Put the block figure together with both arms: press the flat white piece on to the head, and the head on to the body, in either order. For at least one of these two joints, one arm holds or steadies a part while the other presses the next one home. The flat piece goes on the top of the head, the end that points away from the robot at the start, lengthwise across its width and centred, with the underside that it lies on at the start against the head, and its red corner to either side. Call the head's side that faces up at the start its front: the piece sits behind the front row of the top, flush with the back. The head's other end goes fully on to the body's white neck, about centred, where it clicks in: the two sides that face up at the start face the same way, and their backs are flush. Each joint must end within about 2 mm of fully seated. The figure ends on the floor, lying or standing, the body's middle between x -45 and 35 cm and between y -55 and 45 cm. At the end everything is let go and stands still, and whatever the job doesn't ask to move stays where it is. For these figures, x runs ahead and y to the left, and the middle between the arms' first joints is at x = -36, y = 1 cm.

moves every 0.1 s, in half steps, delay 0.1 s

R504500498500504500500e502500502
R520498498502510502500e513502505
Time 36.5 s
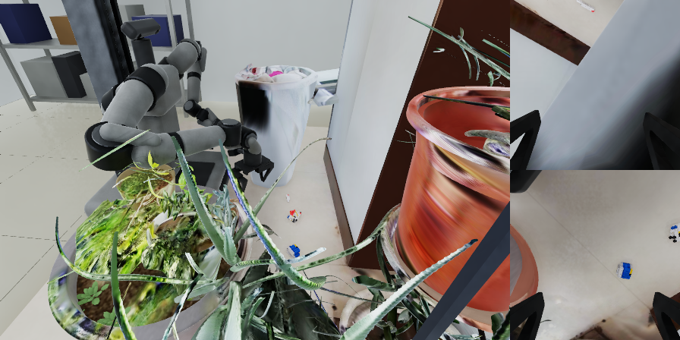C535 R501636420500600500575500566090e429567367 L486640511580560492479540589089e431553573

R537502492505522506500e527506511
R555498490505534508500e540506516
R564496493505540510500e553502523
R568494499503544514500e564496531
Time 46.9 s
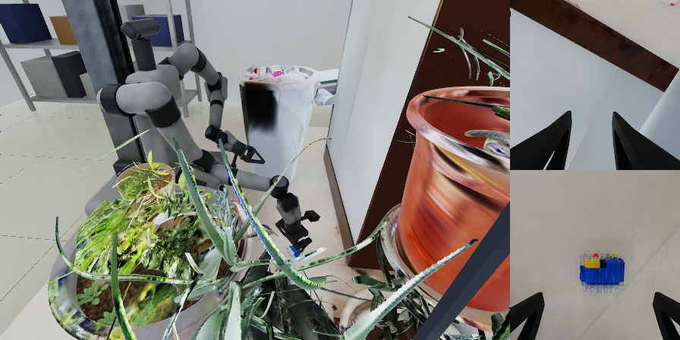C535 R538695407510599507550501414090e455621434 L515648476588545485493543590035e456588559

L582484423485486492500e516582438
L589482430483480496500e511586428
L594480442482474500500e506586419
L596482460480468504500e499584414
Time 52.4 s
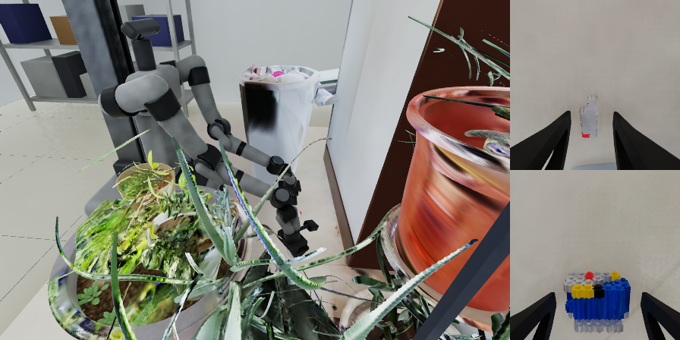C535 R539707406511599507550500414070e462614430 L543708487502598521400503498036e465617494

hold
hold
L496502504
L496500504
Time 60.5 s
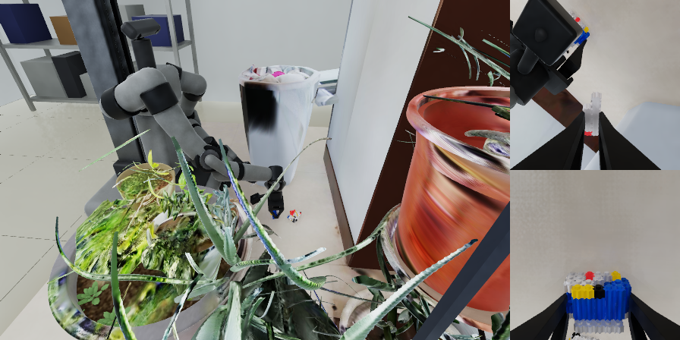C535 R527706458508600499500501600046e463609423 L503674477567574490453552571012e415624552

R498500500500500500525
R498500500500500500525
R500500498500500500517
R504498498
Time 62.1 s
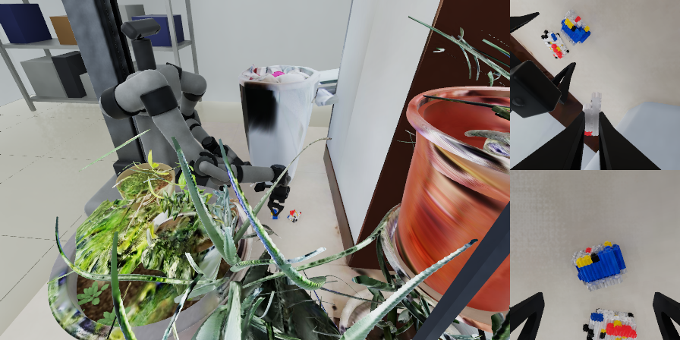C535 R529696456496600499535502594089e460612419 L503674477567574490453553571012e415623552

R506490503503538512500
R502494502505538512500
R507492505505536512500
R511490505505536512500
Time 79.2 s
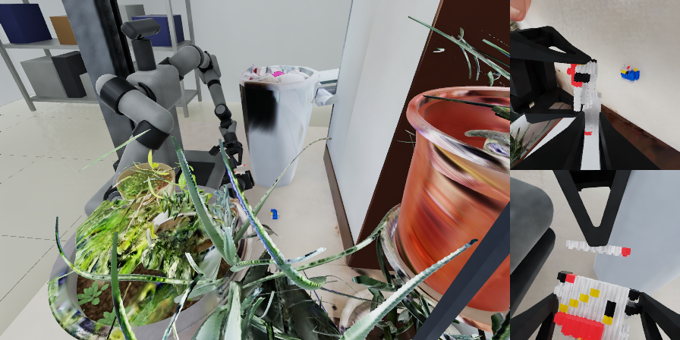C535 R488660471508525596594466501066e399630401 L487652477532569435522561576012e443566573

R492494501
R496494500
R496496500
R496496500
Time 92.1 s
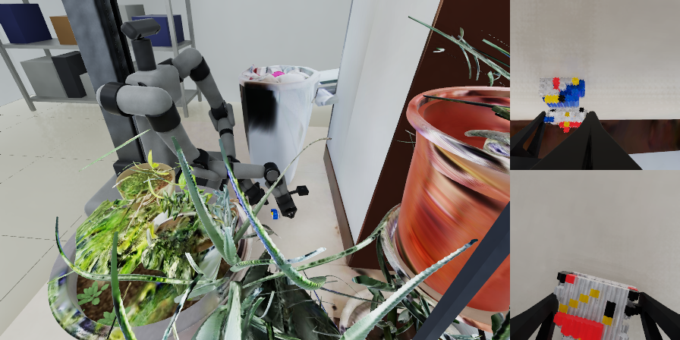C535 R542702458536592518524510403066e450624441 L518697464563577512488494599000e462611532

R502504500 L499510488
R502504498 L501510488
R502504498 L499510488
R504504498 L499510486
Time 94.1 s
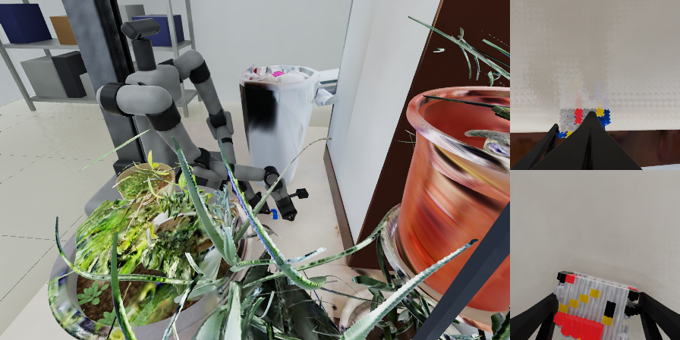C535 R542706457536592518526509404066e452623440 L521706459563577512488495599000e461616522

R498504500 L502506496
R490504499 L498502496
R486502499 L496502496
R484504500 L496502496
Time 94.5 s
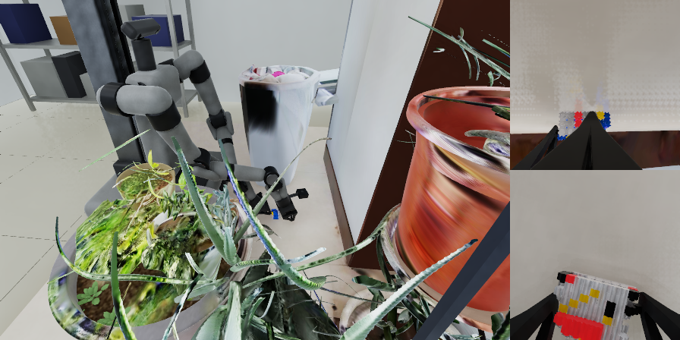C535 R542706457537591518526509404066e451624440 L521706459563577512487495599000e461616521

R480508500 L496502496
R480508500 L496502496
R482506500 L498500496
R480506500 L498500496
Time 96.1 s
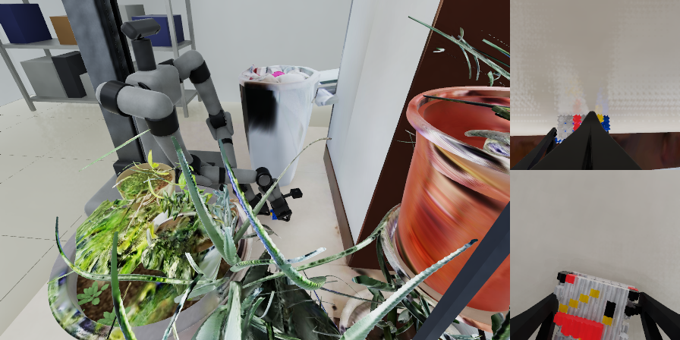C535 R537706457540590518527507404066e442629439 L520707458563577511489495599000e461616521

R476518503501500508500
R476518503501500508500
R476518503501500508500
R476518503501500508500
R476518503501500508500
R476518503501500508500
R488508501500500504500 L492496501
R500500500500500500500 L486494499
R500500500500500500525 L483486506
R500500500500500500525 L483478514
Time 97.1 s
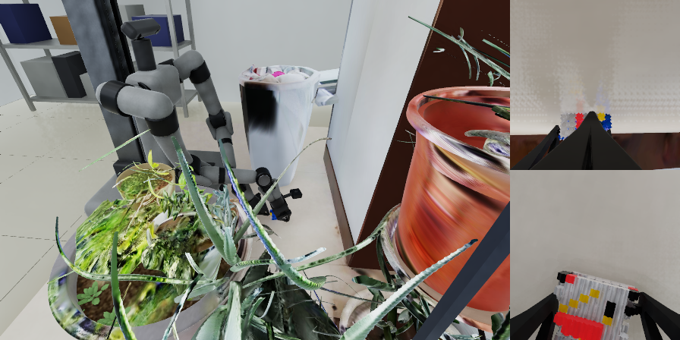C535 R537706456539590518526507404072e442629439 L518706457562577510490496599000e460616523

R498502502500500500518 L484476522
L489474525
R498482500 L488476521500496500520
R498466500 L488480519500496500520
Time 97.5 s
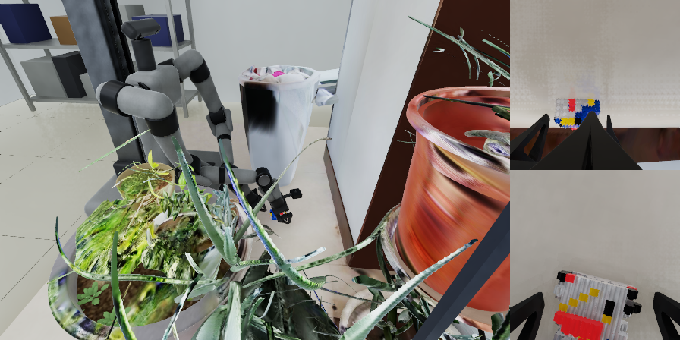C535 R536706456539590517526507404090e442629439 L515701460563577510490496599005e460614528

R500460502 L492484517500498500515
R498478504 L495492511
R492486503 L497492510
R492486505 L495492509
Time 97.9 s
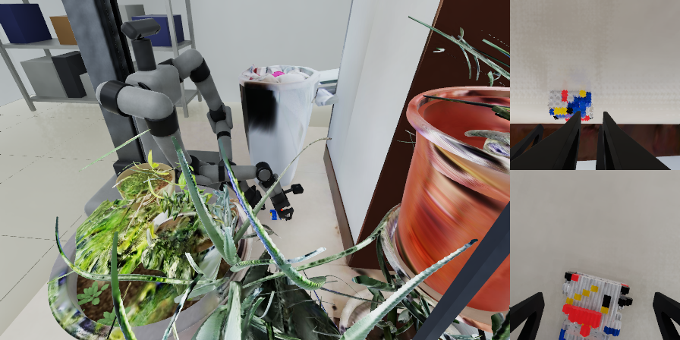C535 R537700456540590516526506404090e441630438 L514699462563577510490496599019e460613531

R494482505 L495490509
R497486506 L495492509
R496488504 L497492508
R494488505 L497494508
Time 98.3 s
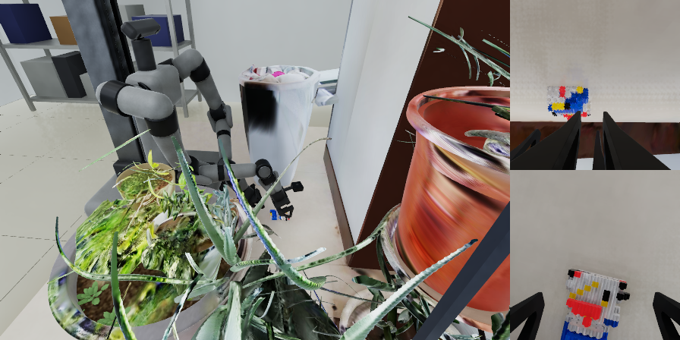C535 R537696456540590516526506404090e441630438 L513697462563577509490496599019e460612533

R496486504 L497494508
R497488506 L497494506
R495494507 L496496504
R497498506 L498498504
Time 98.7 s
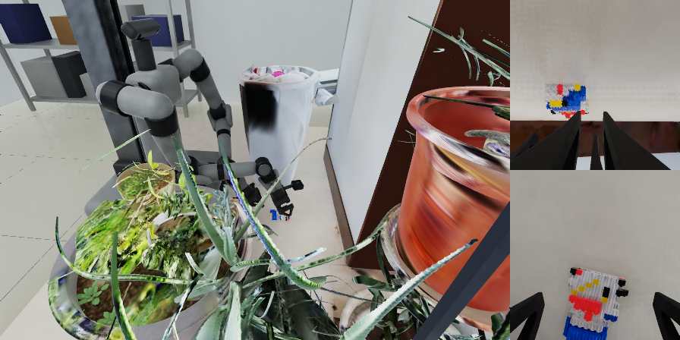C535 R537694456540590517526506404090e441630438 L512697463563577509490496599019e460612534

R496502504 L498498504
R494502505 L498498504
R494502505
R494502505
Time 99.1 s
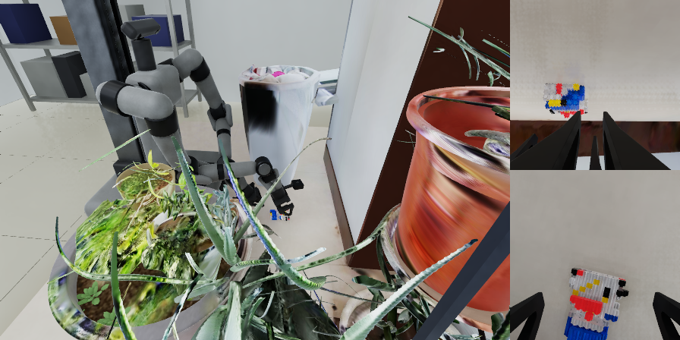C535 R537694456540590516526506404090e441630438 L512696463563577510490496599019e460611534

R494502505
R496502504
R496502504
R498500504
R498500502
R498502502
R498500502
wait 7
R500506502498502504500 L504506496500500500492
R500510500497506506500 L505510491500500500492
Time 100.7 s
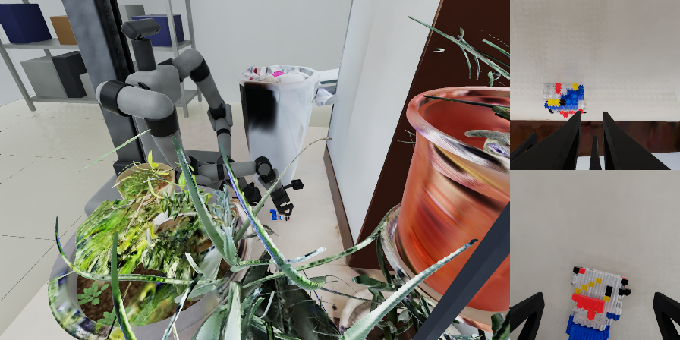C535 R537694456539590517526507404090e441630438 L512696464563577510489496599018e461611534

R502512500495508509500 L507514489502500498489
R506508495495510507500 L511514487500500498492
R505508493493510507500 L508514485500500498494
R505506493493510507500 L509514487
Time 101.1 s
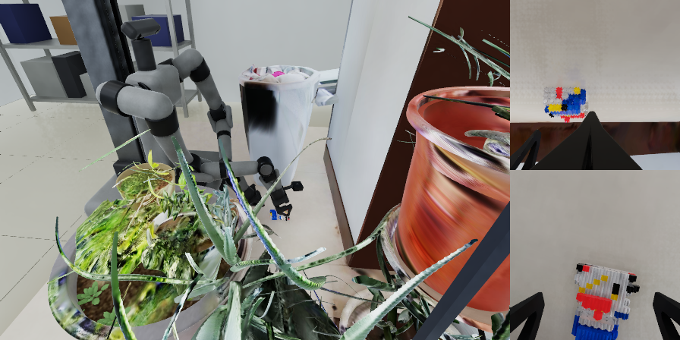C535 R536697458534593514521507402090e443628441 L514699463563577512488494599000e461613531

R506508495495508507500 L508514485
R508506495495508507500 L510514485
R508506495493510507500 L510514485500500498500
R508506497493510507500 L508514485
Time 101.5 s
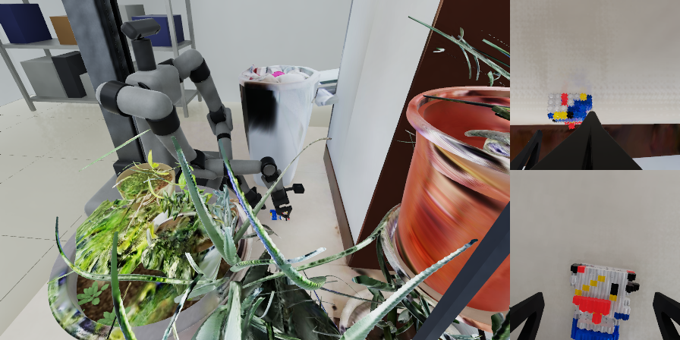C535 R535699457529595509515505401090e447626445 L516701461564576512487494599000e460614528

R508506499494508505500 L506516483500502498500
R508506497494508505500 L506516485
R510506497492508505500 L508514485500502498500
R510504499492506505500 L508514485
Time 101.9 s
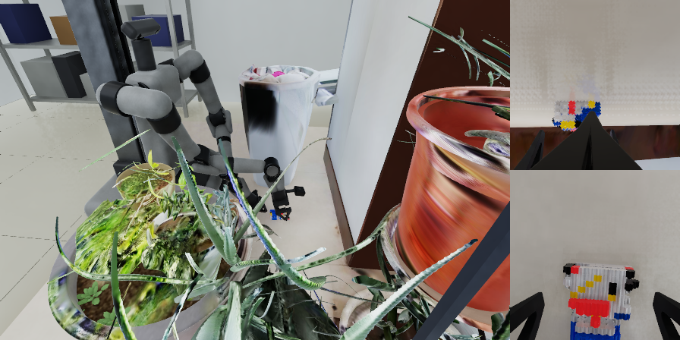C535 R535702457524597504508502400090e451623448 L517703459565575512487495599000e460616524

R514502501 L507512489
R514504499 L505510493
R512508497 L506508497
R508512497 L508508497
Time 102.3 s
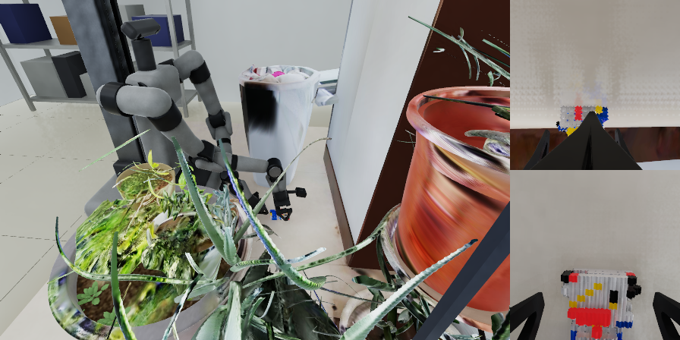C535 R536704457523597503507501400090e455619449 L518705458565575512487495599000e460617522

R510510497 L508508497
R512508497 L508508497
R512508497 L506508497
R512506499 L506508497
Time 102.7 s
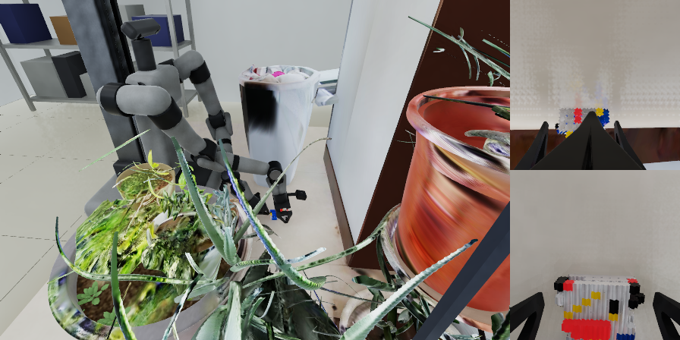C535 R536707457523597503507501400090e457617448 L519706458565575512487495599000e460617521

R510502499498500498492 L504506496
R510498499498500498492 L502506498
R506498497498500498485 L500504498
R504496502500500498485 L500504498
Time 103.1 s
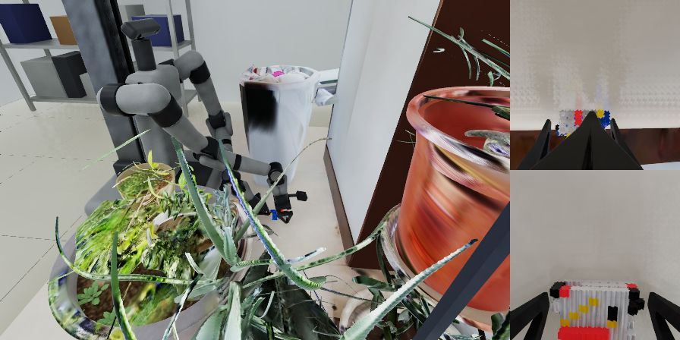C535 R537708456523597502507501400077e459616448 L520706458565575512487495599000e460617521

R504498500500500498485 L500504498
R504498500500500498485 L500504498
R502500500500500500485 L500504498
R504498502500500500485 L500504498
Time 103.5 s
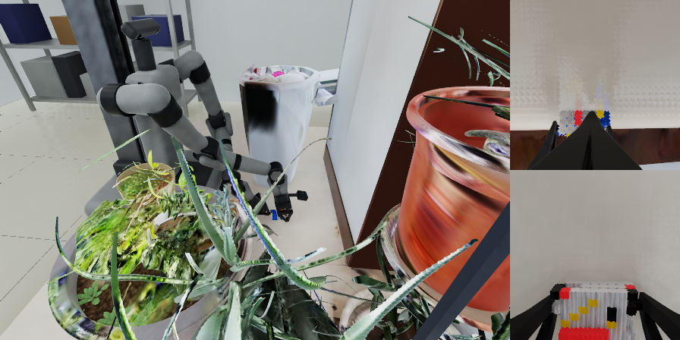C535 R538707456523597502507501400065e459616448 L520706458565575512488495599000e460617521

R504498502500500500492
R502500500498500500492
R496504500498500498492
R490506501
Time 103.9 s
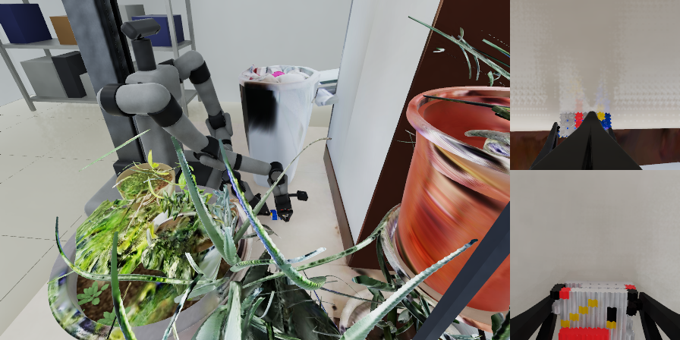C535 R538707457523597502507501400065e459616448 L520706457565575512488495599000e460617520

R486510499
R481514496
R481514494
R475518495
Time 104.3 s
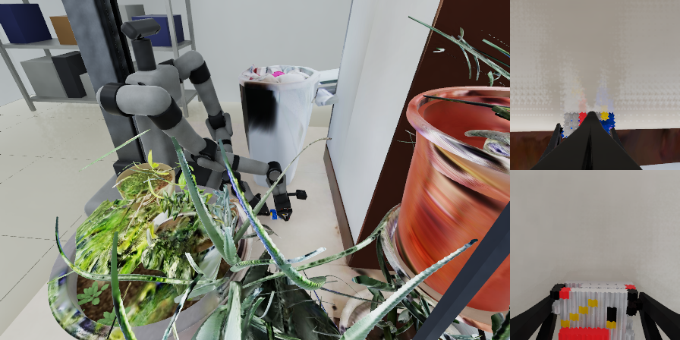C535 R537707457526597502507500400065e456618449 L520706457565575512488495599000e460617520

R471522493
R467526493501500506490
R465528494501500506490
R461530494499500508490
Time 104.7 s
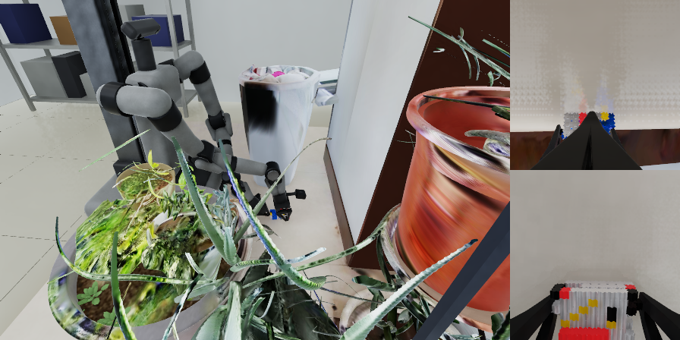C535 R537707457528596502508500400065e453620449 L520707457565575511488495599000e460617520

R461530494499502508490
R459534494499502510490
R453536495499500510490
R453538495499500510490
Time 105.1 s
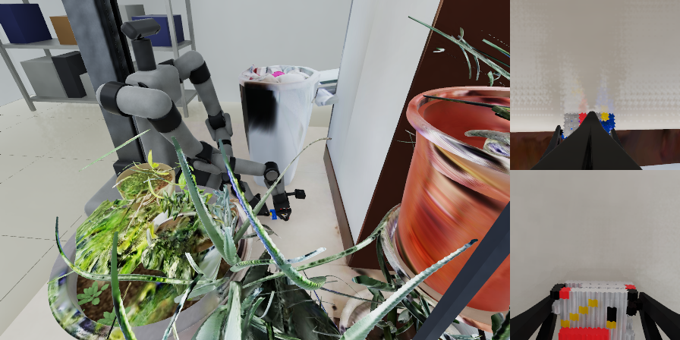C535 R537706457530595502507500400065e452622449 L519707457565575511488495599000e460617520

R449540493499500512490
R447542494499502512490
R447542494499502512490
R447544496499500512490
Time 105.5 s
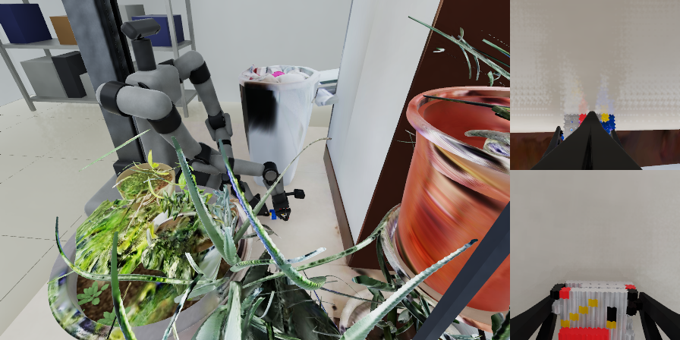C535 R536707457531595502507500400065e450623449 L519707457564576511488495599000e460617520

R449542495499500512490
R453538495497500512490
R455538495499500512490
R455538495499500512490
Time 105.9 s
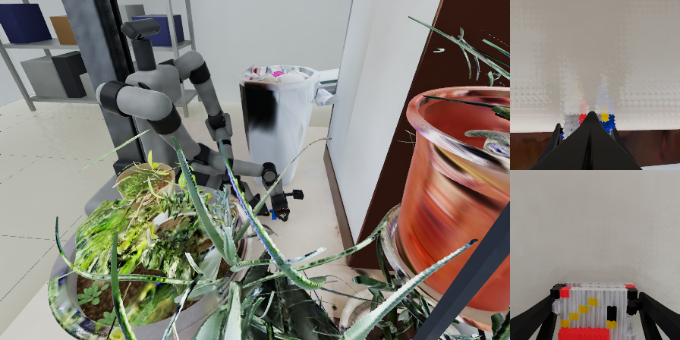C535 R536707457530595502507500400065e451623449 L519707457565576511488495599000e460617520

R455538495497500512490
R455538495497500512490
R455538495499500512490
R471526495499500512490 L496498500
R487514495499500512490 L492498501
R502502496499500512490 L488496497
R514490497499500508490 L485494496498500502500
R510492497498500504526 L482486502
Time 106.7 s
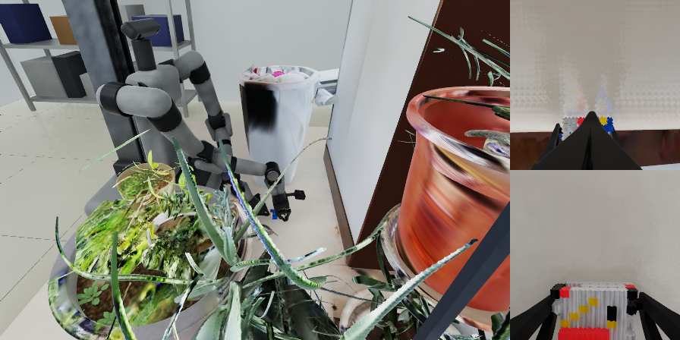C535 R536707457525597503507501400065e454620449 L519706457565576511488495599000e460617522

R506494497498500500526 L481478510
R502500498498500500520 L482476518500500504500
L484476522
R500480498 L486476518500500502520
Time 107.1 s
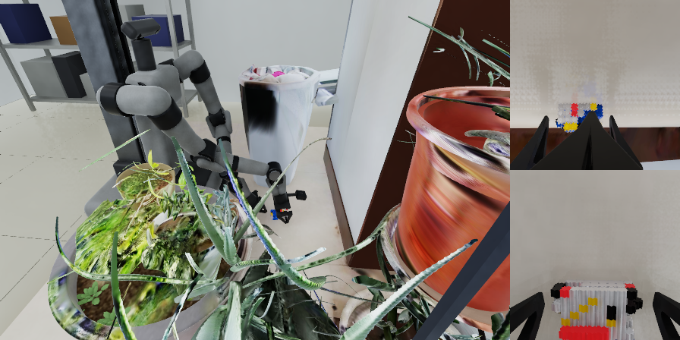C535 R536707457524597503507501400090e455619449 L516702460564576511488495599000e460615526

R502462498 L483480512498500502520
R508456499 L485484512498500502516
R500480500 L491490507
R494490499 L492492505
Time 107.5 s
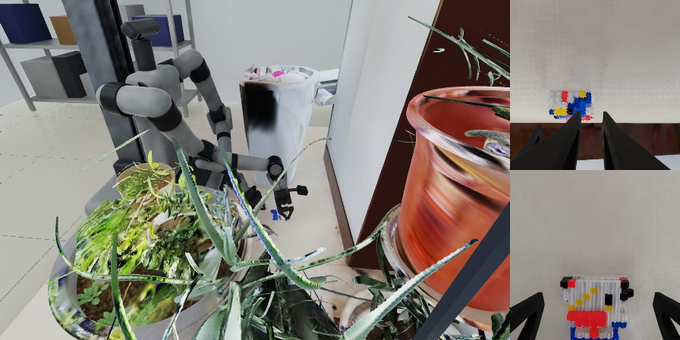C535 R538700457525597502507500400090e454620449 L514699462564576510489495599019e460613531

R494488497 L490492505
R500482498 L488492503
R502482500 L488494503
R500488500 L490494503
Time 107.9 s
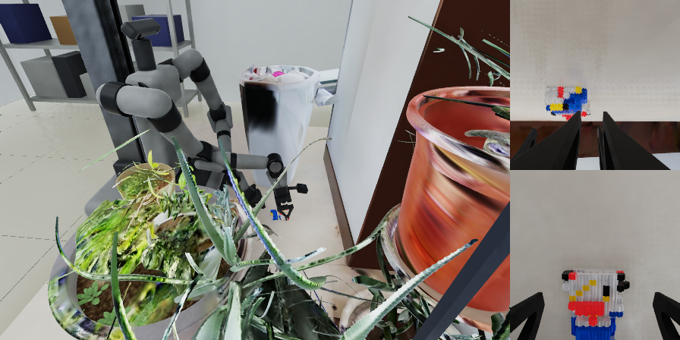C535 R537697456524597502507500400090e453621449 L514698463564576510489495599019e460612532

R498490500 L490492501
R500488498 L490492503
R500488500 L490494501
R500494500 L492498501
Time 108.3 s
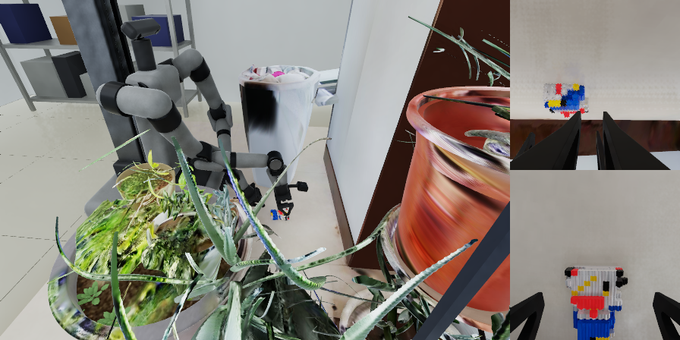C535 R537694456524597502507500400090e452621449 L513697464564576510489495599019e460612533

L494498499
L492498497
L492498497
L492498497
L492500499
L494498499
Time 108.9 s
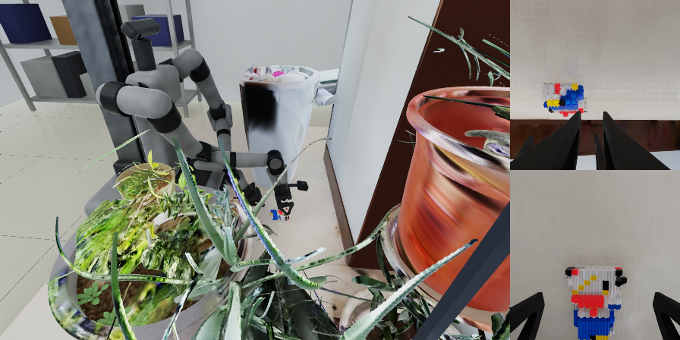C535 R537694457524597502507500400090e452621449 L513696464564576510489495599019e460612534

L496500498
L496498498
L496500498
L496498496
L496500498
L496500498
L496500498
L496500498
L496500498
L498498498
L498498498
hold
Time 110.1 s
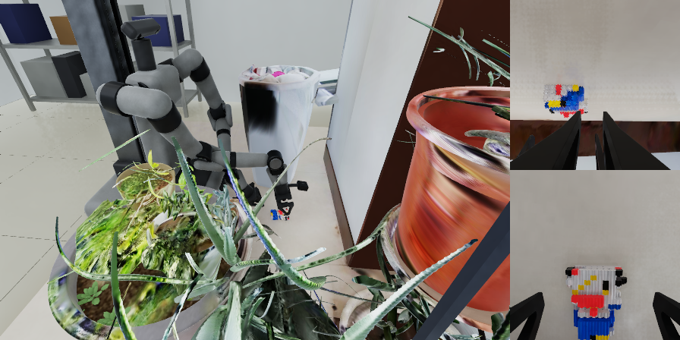C535 R537694457524597502507500400090e452621449 L512696464563577510489496599019e460611534

hold
hold
hold
hold
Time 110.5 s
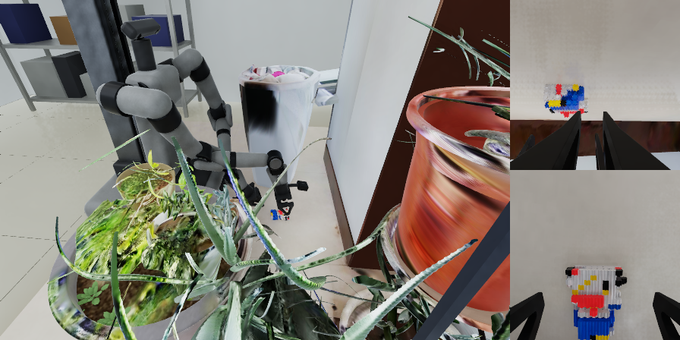C535 R537694457524597502507500400090e452621449 L512696464563577510489496599019e460611534

hold
hold
hold
hold
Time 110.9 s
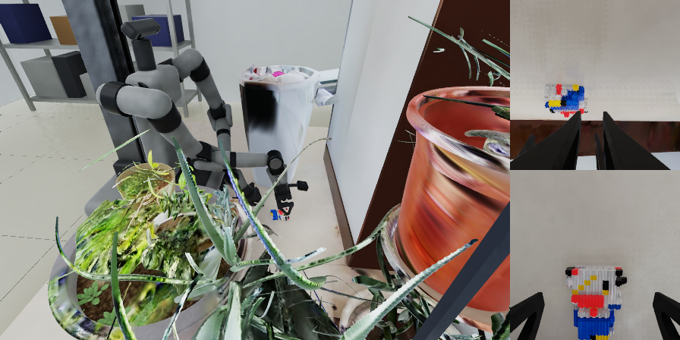C535 R537694457524597502507500400090e452621449 L512696464563577510489496599019e460611534

hold
hold
hold
hold
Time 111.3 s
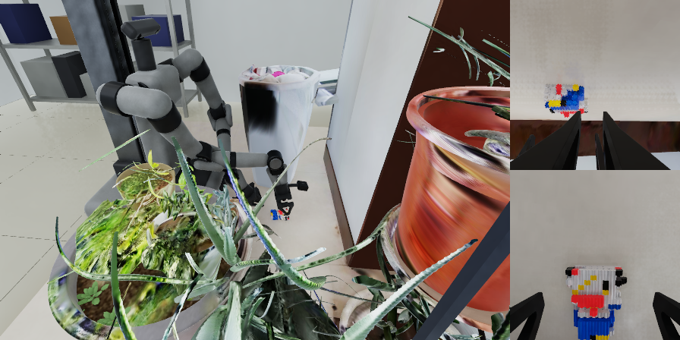C535 R537694457524597502507500400090e452621449 L512696464563577510489496599019e460611534

done
